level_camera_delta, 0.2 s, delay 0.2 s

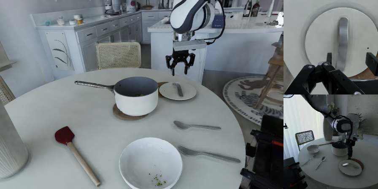R 183 327 773, 4 100 1, -99 4 -12, 58. Camera 450, -2 50 87, 100 3 0

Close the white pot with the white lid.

R500513517502500503500
